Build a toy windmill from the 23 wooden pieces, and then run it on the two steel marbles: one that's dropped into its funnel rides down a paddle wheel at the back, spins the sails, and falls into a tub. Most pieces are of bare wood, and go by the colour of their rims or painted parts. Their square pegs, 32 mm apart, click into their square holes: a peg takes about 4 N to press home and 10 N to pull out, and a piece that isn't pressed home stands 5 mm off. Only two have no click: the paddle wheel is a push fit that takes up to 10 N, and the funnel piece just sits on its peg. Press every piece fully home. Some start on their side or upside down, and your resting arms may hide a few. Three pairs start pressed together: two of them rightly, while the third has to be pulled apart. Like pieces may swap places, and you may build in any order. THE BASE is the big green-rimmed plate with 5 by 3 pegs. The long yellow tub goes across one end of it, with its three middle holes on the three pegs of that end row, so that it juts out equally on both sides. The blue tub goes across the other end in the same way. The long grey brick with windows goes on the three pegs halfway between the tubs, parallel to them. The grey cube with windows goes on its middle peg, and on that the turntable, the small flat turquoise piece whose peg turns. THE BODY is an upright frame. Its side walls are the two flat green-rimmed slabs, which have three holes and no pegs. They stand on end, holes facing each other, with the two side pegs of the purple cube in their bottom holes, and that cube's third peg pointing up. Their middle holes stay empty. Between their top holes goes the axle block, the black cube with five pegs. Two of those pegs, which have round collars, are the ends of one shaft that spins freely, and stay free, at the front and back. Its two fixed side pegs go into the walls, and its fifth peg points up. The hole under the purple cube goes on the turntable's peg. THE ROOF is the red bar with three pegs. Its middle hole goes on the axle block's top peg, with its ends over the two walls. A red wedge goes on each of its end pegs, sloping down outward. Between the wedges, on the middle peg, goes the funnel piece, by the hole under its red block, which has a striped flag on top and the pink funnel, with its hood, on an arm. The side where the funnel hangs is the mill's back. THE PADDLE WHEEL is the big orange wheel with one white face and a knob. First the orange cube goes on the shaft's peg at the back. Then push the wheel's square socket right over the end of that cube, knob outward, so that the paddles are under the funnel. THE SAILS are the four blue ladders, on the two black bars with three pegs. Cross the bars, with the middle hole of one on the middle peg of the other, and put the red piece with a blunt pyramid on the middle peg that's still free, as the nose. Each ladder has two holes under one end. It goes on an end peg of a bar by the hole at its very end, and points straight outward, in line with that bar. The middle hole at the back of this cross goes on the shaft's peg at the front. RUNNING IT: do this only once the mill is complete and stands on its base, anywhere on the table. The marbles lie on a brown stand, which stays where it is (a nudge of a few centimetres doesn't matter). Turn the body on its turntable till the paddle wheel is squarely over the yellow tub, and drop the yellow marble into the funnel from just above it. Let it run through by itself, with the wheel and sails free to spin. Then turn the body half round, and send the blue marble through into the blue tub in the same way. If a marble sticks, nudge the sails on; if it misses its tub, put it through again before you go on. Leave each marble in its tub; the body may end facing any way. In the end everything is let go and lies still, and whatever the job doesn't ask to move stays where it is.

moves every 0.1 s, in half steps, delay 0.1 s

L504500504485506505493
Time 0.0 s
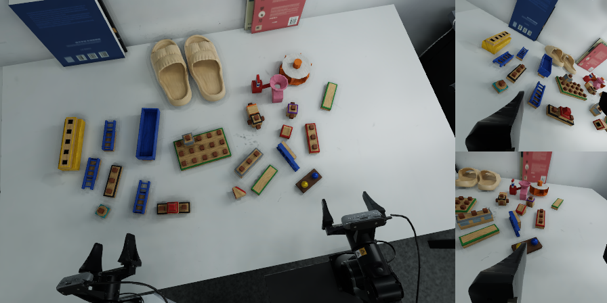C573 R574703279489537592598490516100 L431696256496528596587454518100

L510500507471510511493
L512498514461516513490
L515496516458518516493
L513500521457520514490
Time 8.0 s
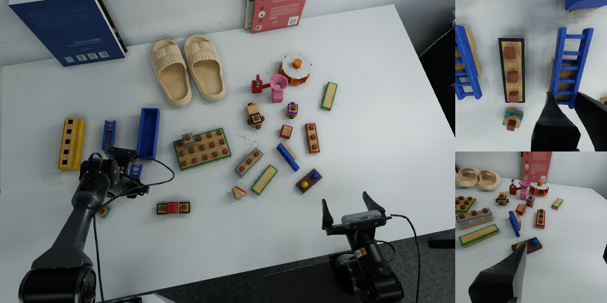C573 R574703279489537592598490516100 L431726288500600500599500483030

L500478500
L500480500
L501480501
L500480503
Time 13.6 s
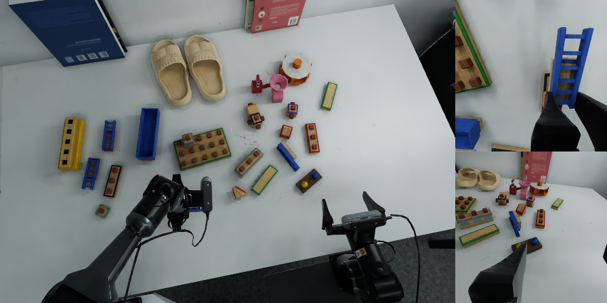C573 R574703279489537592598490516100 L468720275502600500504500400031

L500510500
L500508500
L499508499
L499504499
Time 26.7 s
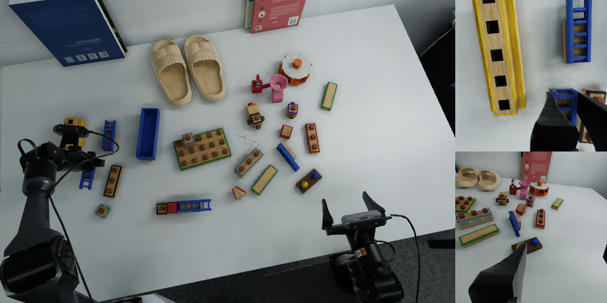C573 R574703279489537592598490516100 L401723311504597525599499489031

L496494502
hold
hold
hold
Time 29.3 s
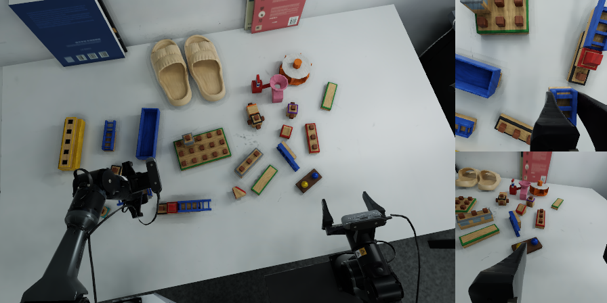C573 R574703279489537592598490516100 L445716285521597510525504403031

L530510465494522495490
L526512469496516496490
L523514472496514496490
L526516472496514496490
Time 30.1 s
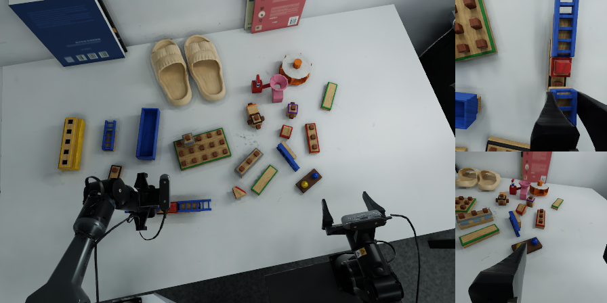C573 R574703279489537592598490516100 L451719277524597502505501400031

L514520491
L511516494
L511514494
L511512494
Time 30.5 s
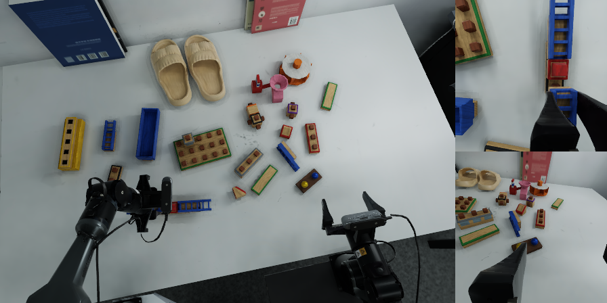C573 R574703279489537592598490516100 L452720275524597501503501400031

L511512494
L511512494
L510512495
L507510496
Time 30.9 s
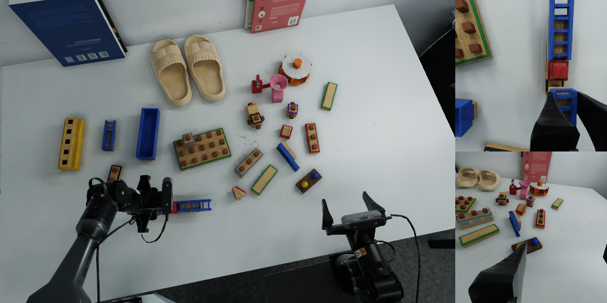C573 R574703279489537592598490516100 L453720275525597501502501400031

L504508496
L503504497
hold
hold
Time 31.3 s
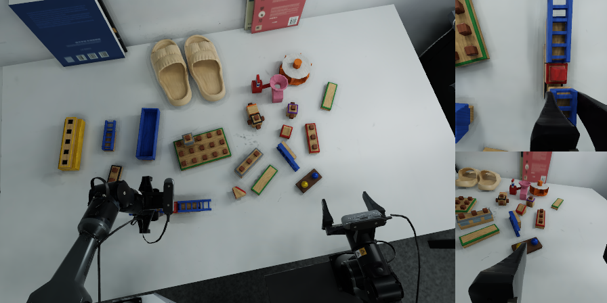C573 R574703279489537592598490516100 L454722275526597500502500400031

hold
L500502500
L500506500
L500506500
L501506499
L500504500
L500504500
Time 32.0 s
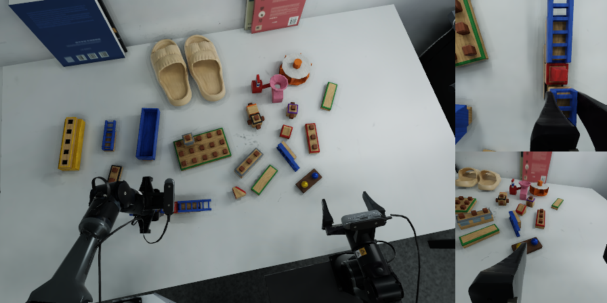C573 R574703279489537592598490516100 L454723274526597500502500400031

hold
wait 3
L500506500
L500508500
L500510500
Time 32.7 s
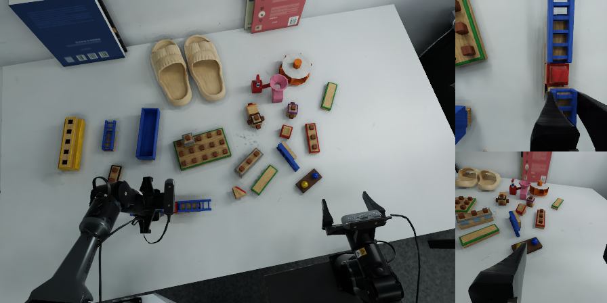C573 R574703279489537592598490516100 L454723274526597500502500400031

L500508500
L500508500
L500510500
L499514501
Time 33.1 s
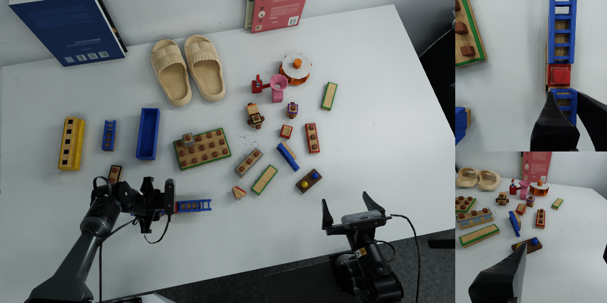C573 R574703279489537592598490516100 L454724275526597501502500400031

L499518501499502499490
L497522494497502500490
L494526486493502502490
L492530482490502502490
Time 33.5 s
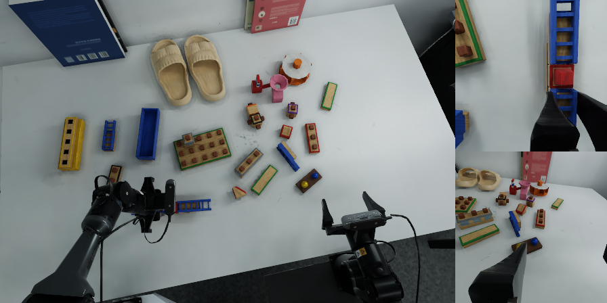C573 R574703279489537592598490516100 L454726275526597501501500400031

L492524482492502503490
L492522485492502503490
L492522482492502503490
L492522482492502503490
L494522483492502503490
L498508493496500502490
L501494501501498499490
L501496501
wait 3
L500500500
hold
L500500500500500500517
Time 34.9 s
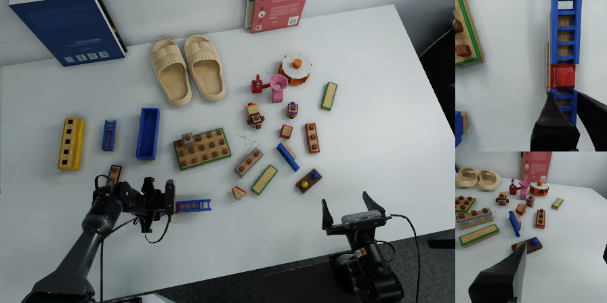C573 R574703279489537592598490516100 L454727275526596501501500400031

L499502499500500500517
L499500499500502500511
L499500499
hold
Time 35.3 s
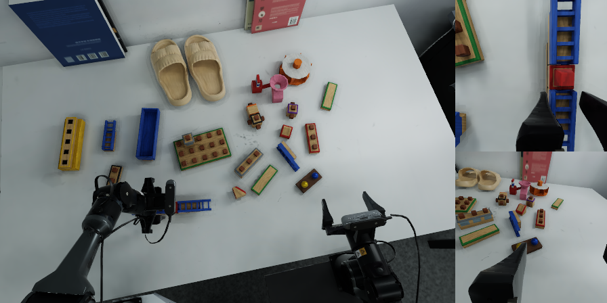C573 R574703279489537592598490516100 L454727275527596500501500400047

hold
L490456502
L483412501
L484420499
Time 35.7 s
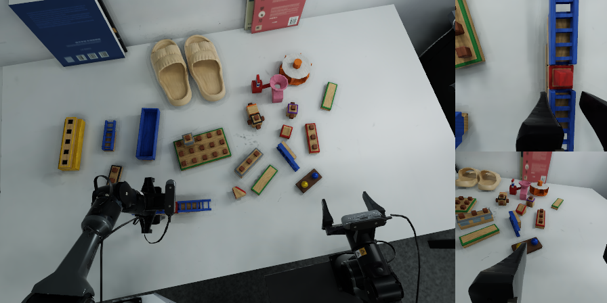C573 R574703279489537592598490516100 L454724275527596501501501400047

L487452496
L491484495
L494492497
L496492499
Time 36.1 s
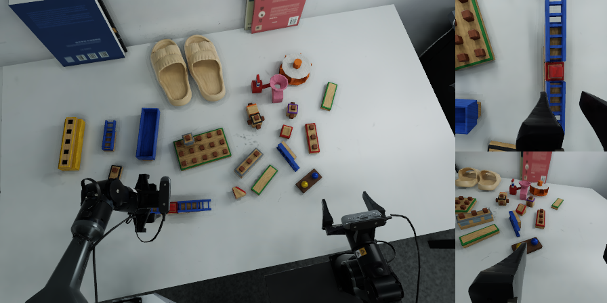C573 R574703279489537592598490516100 L453717275528596501500501400047

L497494500
L497496500
hold
hold
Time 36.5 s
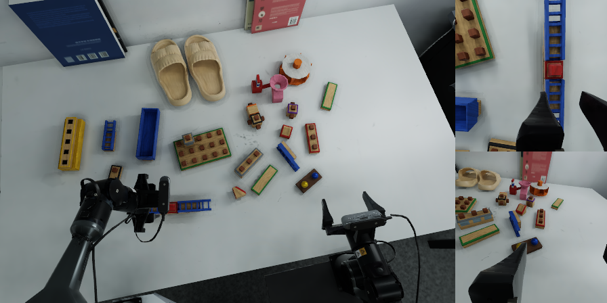C573 R574703279489537592598490516100 L452716275527596500500500400047

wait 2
R495478506486502506492
R489458512472504512492
R483440527464506515489
R480438539461508518492
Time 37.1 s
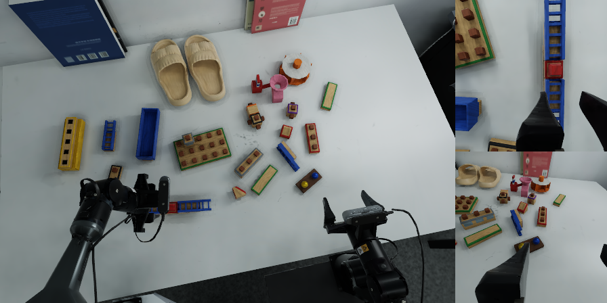C573 R573700280488546588598494517091 L452716275527596501500501400047

R478448553460512517489
R474458563458514516492
R470472570461516513488
R470482576463516507491
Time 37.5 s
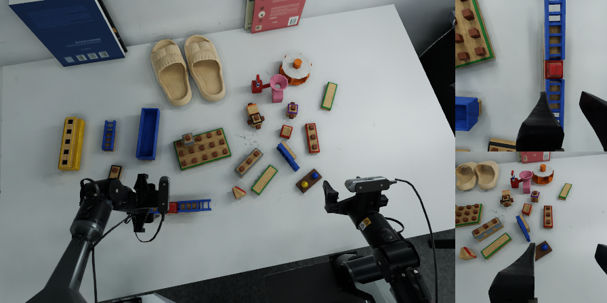C573 R570692287487562577599507512078 L452716275527596501500501400047

R478490559473512505500
R478500559475512504491
R473508565473512502492
R471510563475512504500
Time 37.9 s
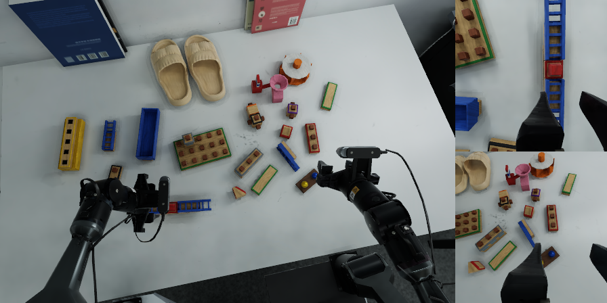C573 R565690300490576564599512502064 L452716275527596501500501400047

R470516565477512501492
R470526565476512499492
R470528565476514499500
R470536562477514498500
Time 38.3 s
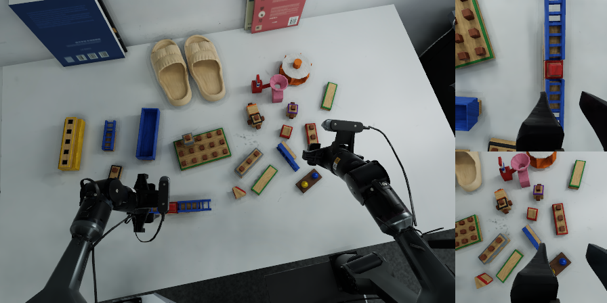C573 R560694309492584554599513494055 L452716275527596501500501400047

R468542561479514496500
R469544556479514496500
R471550555480514495500
R472554550480512495500
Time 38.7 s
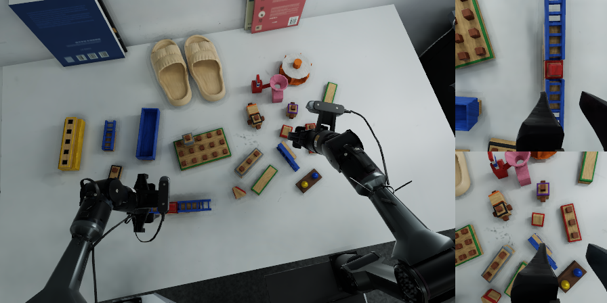C573 R553702321497591541598511483055 L452716275527596501500501400047

R475554545483512495500
R484538532488508495500
R487532523490508496500
R489528520491506495500
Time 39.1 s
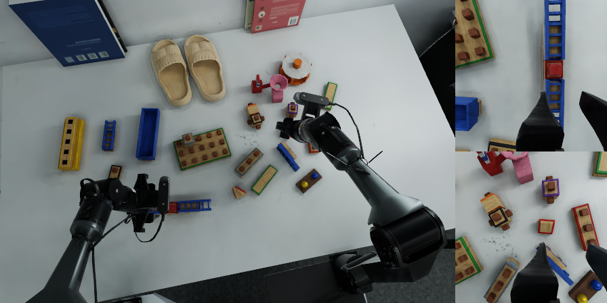C573 R549710327500594533597508477055 L452716275527596501500501400047

R491528519491506495500
R492526514494504495500
R495520512496504496500
R496516510496504496500
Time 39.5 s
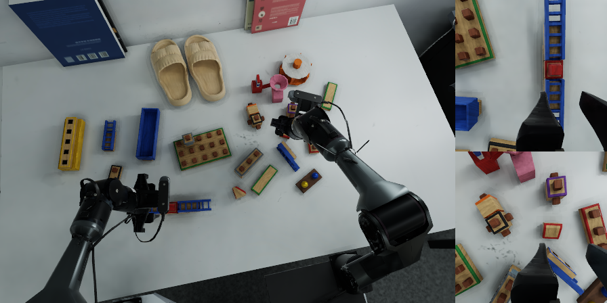C573 R547716330503596528596505473055 L452716275527596501500501400047

R498514511496504496500
R498512511496502496500
R496512510
R497510509497502497500
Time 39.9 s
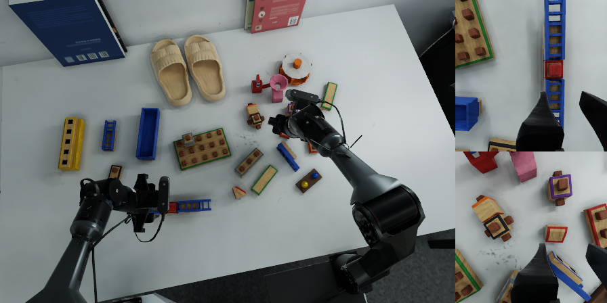C573 R546718331504596526596504472055 L452716275527596501500501400047

R499506504
hold
hold
hold
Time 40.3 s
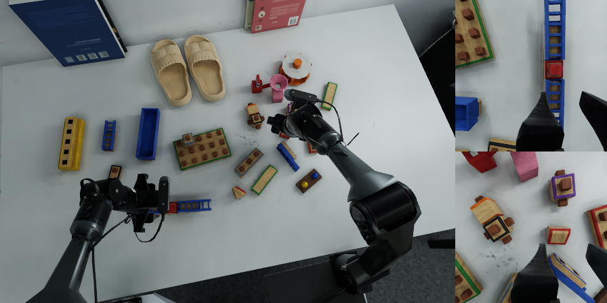C573 R545720332504597525596504471055 L452716275527596501500501400047

R502520507501500496500
R502540513
R503546514
R505544513
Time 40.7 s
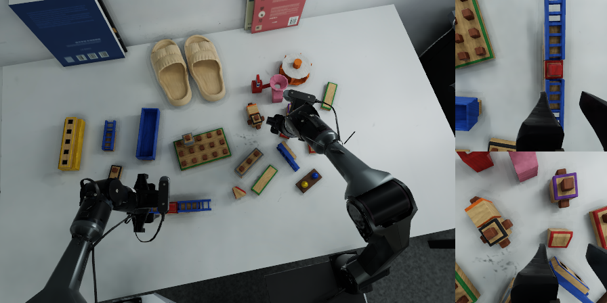C573 R546723333506597525596502471055 L452716275527596501500501400047

R506538508
R504534507
R504524504
R506516503
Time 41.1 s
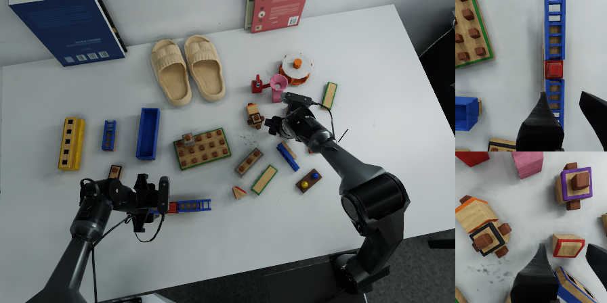C573 R545728334506597525596502471055 L452716275527596501500501400047

R507508501501502499463
R508506500501502499463
R507506498501500499478
R504506498500500500488
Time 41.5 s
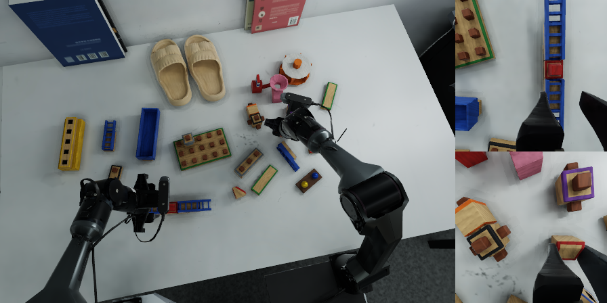C573 R545729335506596526596502471031 L452716275527596501500501400047

R504506498500500500488
R504506498499500499488
R504486498
R504468498
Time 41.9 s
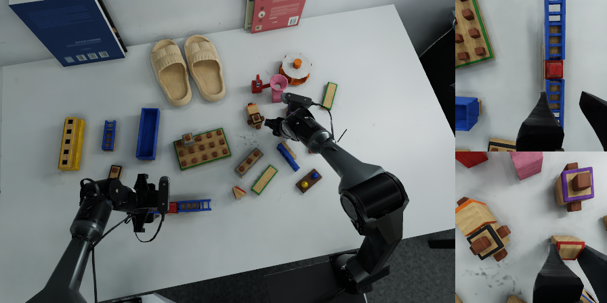C573 R545729335506596526596502471031 L452716275527596501500501400047

R504454496
R503438497
R497444503
R496458504
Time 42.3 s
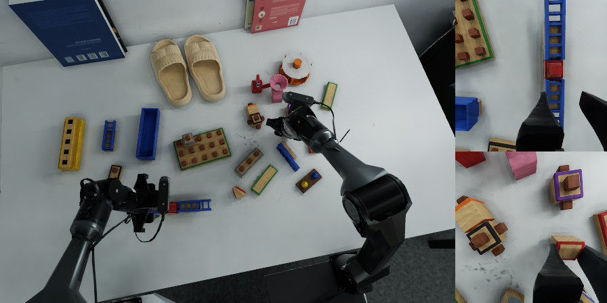C573 R547726334508597525596500471031 L452716275527596501500501400047

R496472504
R494478503
R494478503
R493478504
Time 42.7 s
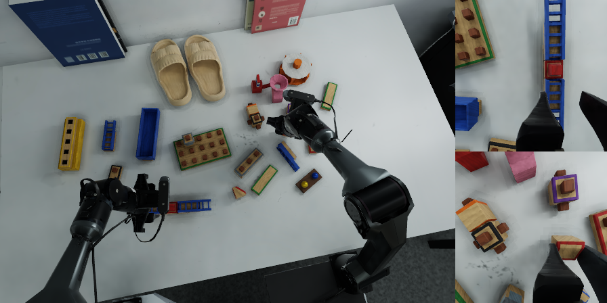C573 R547724334508597525596500471031 L452716275527596501500501400047

R496482504
R497488503
R499496501
hold
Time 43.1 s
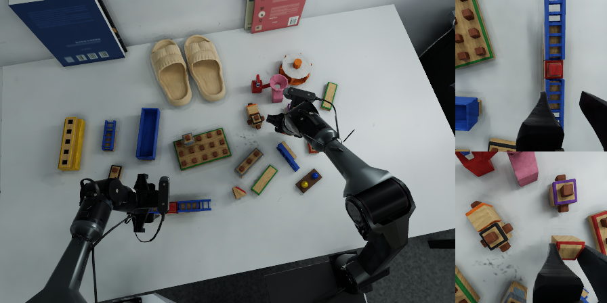C573 R546721334507597525596501471031 L452716275527596501500501400047

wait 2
R522480494504488501490
R546460488506476503490
R566464474504466501490
R569480464503462500490
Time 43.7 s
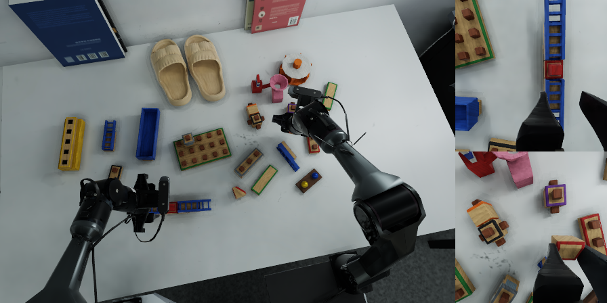C573 R551717333504596527598502478031 L452716275527596501500501400047

R562502454500466497490
R549512456500470497490
R538514462499476499490
R525510477500484500490
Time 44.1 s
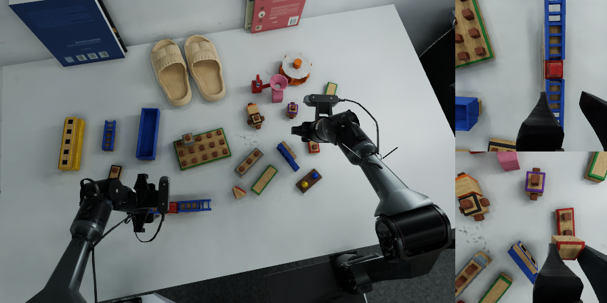C573 R560715327499596527600502494031 L452716275527596501500501400047

R516516482500490500490
R512522487500492500490
R512526487499494499490
R511524488
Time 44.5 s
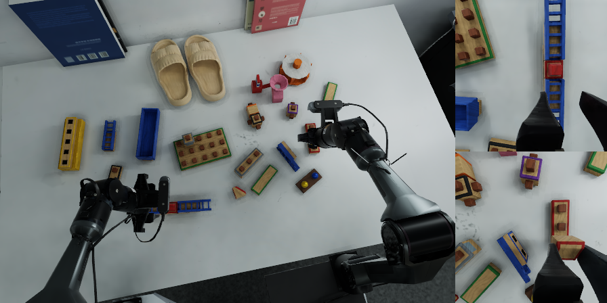C573 R564717323497597526600502503031 L452716275527596501500501400047

R510520490500496500490
R510520493
R505514494
R503516497
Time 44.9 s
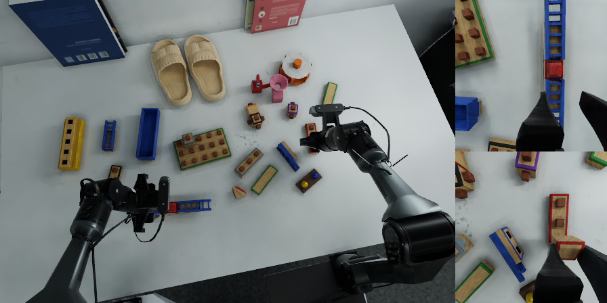C573 R566719321497597525600502505031 L452716275527596501500501400047

R501518499
R501516499
R501514499
R500512497
